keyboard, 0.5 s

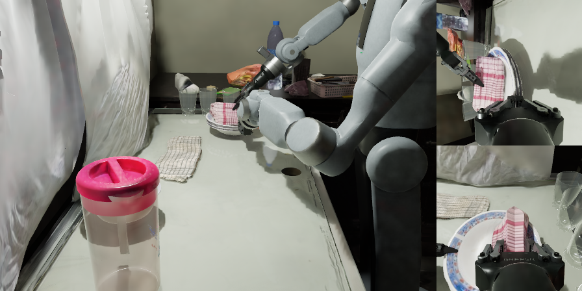R 58 474 1554, -70 70 -11, -9 7 99, 42. L 74 507 1413, -15 50 85, 9 87 -49, 3. Camera 553, 0 38 93, 100 0 0

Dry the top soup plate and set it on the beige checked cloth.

R> a2 f7 w3 x42 L> x3
